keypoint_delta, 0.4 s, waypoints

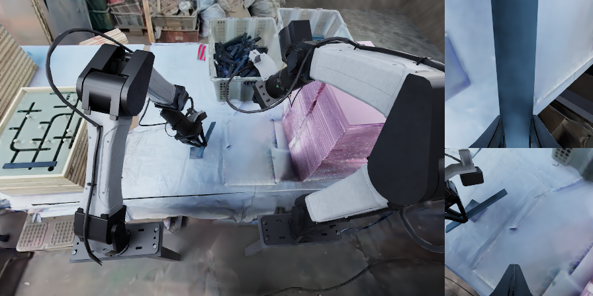R 115 443 431, -37 85 38, 78 6 63, 0. L -53 666 407, 56 81 -18, 78 -59 -21, 21. Camera 768, 3 86 51, 100 -4 0

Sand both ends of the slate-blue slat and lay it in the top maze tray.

R473555511477496474472499480 L457483506516485523556464521
